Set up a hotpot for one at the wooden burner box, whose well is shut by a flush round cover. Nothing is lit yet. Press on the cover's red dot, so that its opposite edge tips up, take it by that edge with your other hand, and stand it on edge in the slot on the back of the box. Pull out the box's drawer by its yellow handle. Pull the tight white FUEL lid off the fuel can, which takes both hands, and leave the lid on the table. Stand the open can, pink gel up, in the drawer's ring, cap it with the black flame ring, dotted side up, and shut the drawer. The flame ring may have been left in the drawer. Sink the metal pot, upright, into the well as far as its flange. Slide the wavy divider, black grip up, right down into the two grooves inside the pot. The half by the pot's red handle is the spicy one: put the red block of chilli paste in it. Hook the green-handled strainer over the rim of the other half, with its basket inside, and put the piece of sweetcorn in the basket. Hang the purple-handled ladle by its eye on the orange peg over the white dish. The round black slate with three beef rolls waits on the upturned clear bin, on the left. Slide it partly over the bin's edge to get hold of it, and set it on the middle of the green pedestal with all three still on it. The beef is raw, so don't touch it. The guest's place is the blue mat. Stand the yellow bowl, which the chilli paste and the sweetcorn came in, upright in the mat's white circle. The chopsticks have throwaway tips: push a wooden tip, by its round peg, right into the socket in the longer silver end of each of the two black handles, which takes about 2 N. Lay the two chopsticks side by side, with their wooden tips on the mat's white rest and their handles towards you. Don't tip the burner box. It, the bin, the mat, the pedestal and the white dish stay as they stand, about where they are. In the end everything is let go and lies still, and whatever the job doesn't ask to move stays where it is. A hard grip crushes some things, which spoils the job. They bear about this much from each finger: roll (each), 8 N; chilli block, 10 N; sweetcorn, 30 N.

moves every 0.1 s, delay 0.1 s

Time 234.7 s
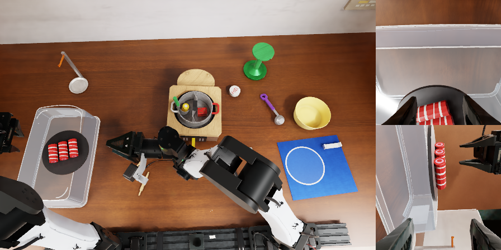C568 R437669301400502504498400505051 L380656300500600501502499600040

R485511491505492503500
R488508491504493502500
R489505491503494502500
R490504492503494502500
R490505492503494502500
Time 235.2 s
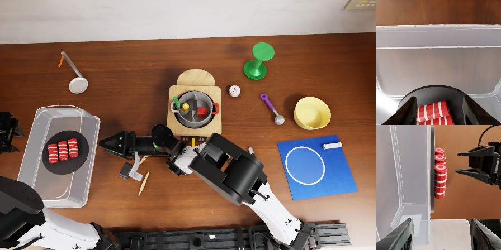C568 R431670302400495496506400496051 L380656300500600501502499600040

R490507493503495502500
R491507493502495502500
R494507492501496501500
R497506491500497500500
R498504491
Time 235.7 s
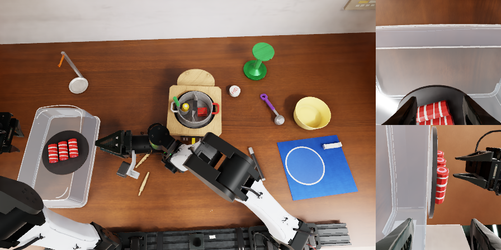C568 R428671302401491493510401492051 L380656299500600501502499600040

R498504492
R498505492
R498504494
R499504496
R500502498
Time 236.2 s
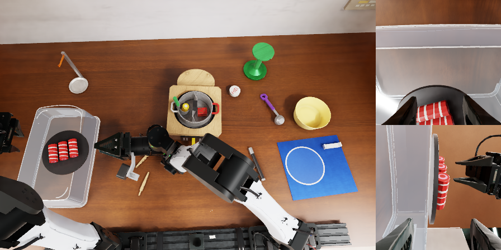C568 R427671300401491491510401492051 L380656299500600501502499600040

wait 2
R494499501499501499500
R487497502498502498500
R482498501497502496500
R482499502497502496500
R485499504497503496500
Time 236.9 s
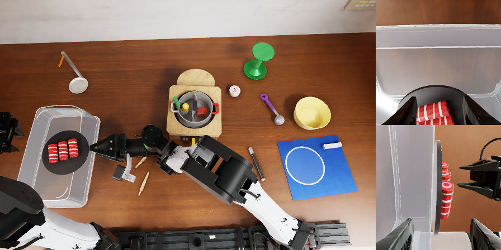C568 R424672299401494489506400495051 L380656299500600501502499600040

R491498507499503498500
R493499506499503498500
R492499505499503498500
R490500503498502497500
R490499503499502498500
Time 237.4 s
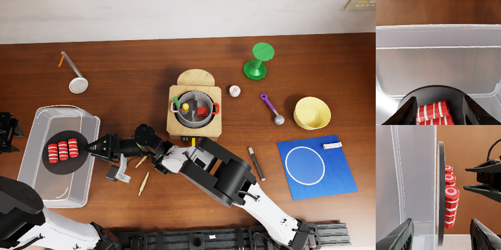C568 R420672298401498489502400498052 L380656299500600501502499600040

R491499503499502498500
R494500504
R496501505
R497501505
R498501506
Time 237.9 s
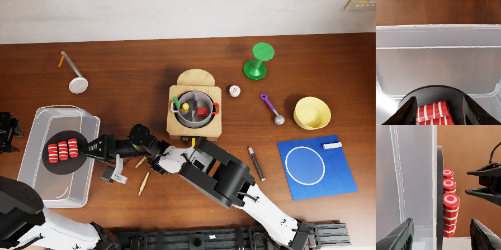C568 R418672297401500488501400499051 L380656299500600501502499600040

R498501505
R498501505
R498500504
R499500503
hold
hold
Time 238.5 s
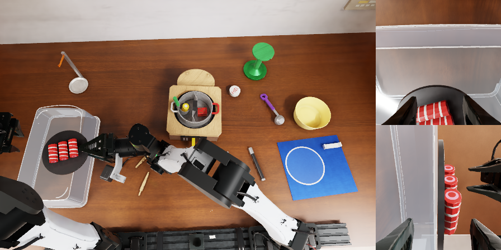C568 R417672299400500490500400499052 L380656299500600501502499600040

hold
R500500500500499500460
R500500500500499500460
R500500500500499500470
R501499499500499500488
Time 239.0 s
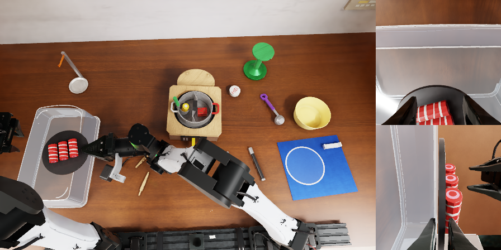C568 R417672299400500491500400499013 L380656299500600501502499600040

R501500499500499500495
R501500499500499500495
R501500500500500500495
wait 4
R502487500
R504474500501500502495
R512468506501503501495
R521463512500506500495
R531460518500510501495
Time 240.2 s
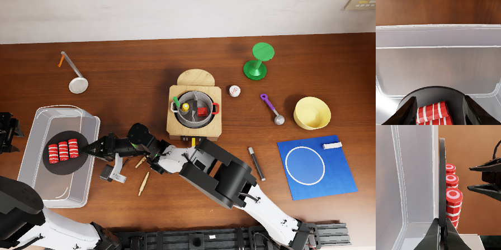C568 R418672298400503491497400500006 L380656299500600501502499600040

R537457525502513504495
R534458526503513505495
R535457526503514505495
R537457524503515505495
R539456525503515505495
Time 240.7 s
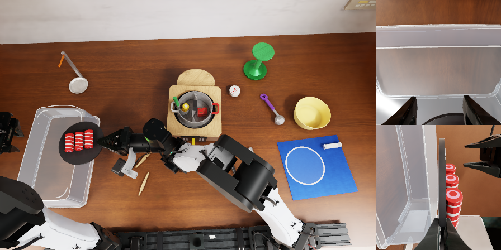C568 R429668304400507501493400503006 L380656299500600501502499600040

R540454527504516506495
R541454527505516506495
R542456526505516506495
R542456525505516506495
R543456525505516506495
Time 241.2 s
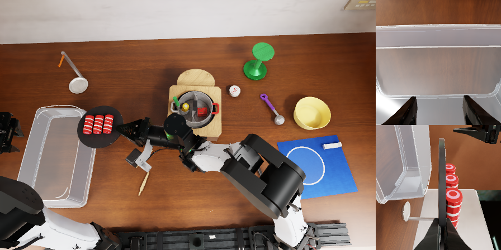C568 R445661313402507520494400503006 L380656299500600501502499600040

R543456525505516506495
R544458525505516506495
R545461525505516505495
R544465524504516504495
R545467524504516504495
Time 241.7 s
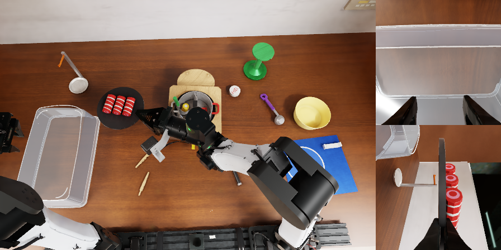C568 R459654321407505536496400502006 L380656299500600501502499600040

R546470523503516504495
R546472522503516503495
R546474522503516503495
R547475522503516503495
R547477522503516503495
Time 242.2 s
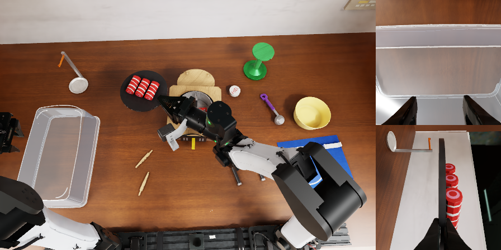C568 R475649331415505552496400502006 L380656299500600501502499600040

R547480521503516503495
R547482521503517503495
R547484520503516503495
R548484520503516503495
R549484519504516503495
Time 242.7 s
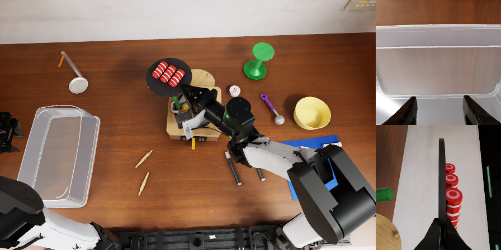C568 R493649341427506568496400504006 L380656299500600501502499600040

R548483518505516503495
R547482518505516503495
R547481519506516503495
R547481519506516503495
R547485518505516503495
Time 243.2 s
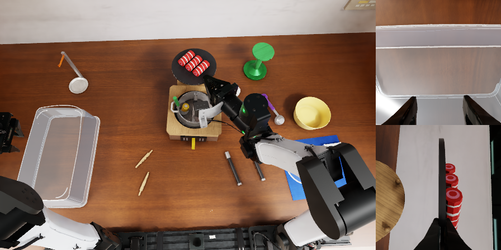C568 R508651349440506579496400505006 L380656299500600501502499600040

R547492518504516502495
R547497518503516502495
R547504518502516501495
R547508519501516501495
R546506519502516501495
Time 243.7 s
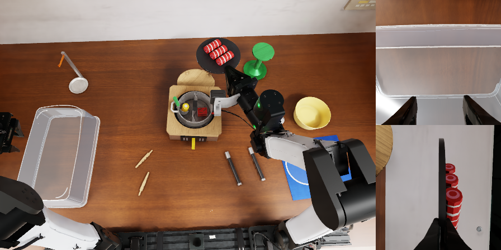C568 R526651358457504590497400503006 L380656299500600501502499600040

R546503519503516501495
R546499520504516502495
R546495521505516502495
R546491523506516502495
R547489524507516502495
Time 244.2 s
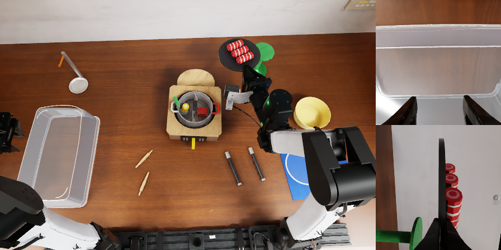C568 R542659365474506596497400506006 L380656299500600501502499600040

R545488523507515501495
R540491520507514501495
R533491517506512501495
R527492514506510501495
R522489511506509501495
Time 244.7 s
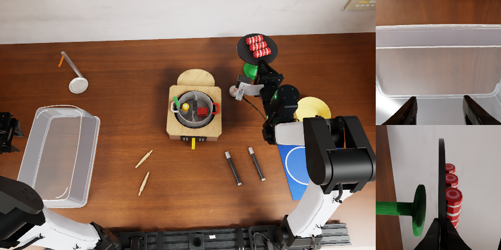C568 R555662372488505599498400504006 L380656299500600501502499600040

R517490508506507501495
R513491506505505501495
R511492505505504501495
R510491505505504501495
R509491505505504501495
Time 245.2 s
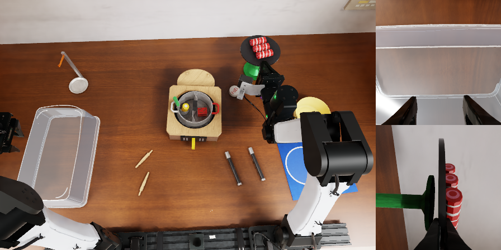C568 R558666374493505600498400505006 L380656299500600501502499600040

R509490505505503501495
R509490505505503501495
R509490504505503501495
R509489504504503501495
R509489504504503501495
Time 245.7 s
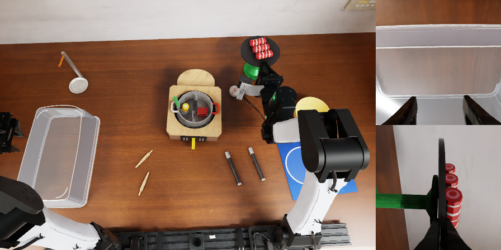C568 R558668374493504600498400504006 L380656299500600501502499600040

R509488503504503501495
R509488503504503501495
R509489503504503501495
R508489503503503501495
R504490503503502501495
R501493501
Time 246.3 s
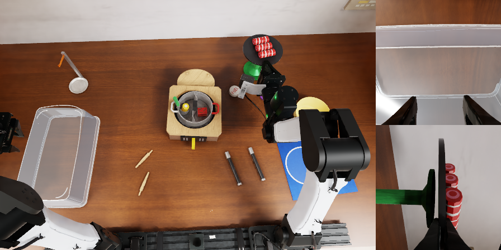C568 R560667375495503600498400503006 L380656299500600501502499600040

R500494500
R500496500
R499497500
R499497500
R499497500
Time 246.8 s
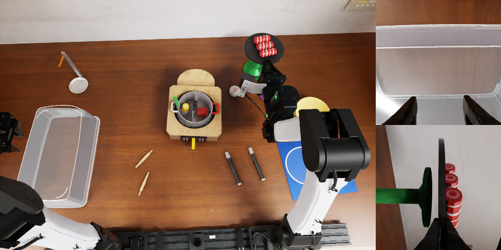C568 R561666375496502600499400502006 L380656299500600501502499600040

R499497500
R499497500
R499497500
R499497500
R500497500
R500497500
R499497500
R499498500
R500497500
R500498500
R499498500
R500501501
R501504501
R500508501499500500495
R500513501
R501516501498500501495
R502518502499500501495
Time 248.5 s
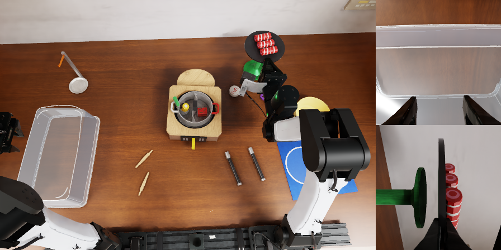C568 R561664375496499600499400499006 L380656299500600501502499600040

R502520501
R502524501496500500495
R502522500495500500495
R502520500496500500495
R502520500496500500495
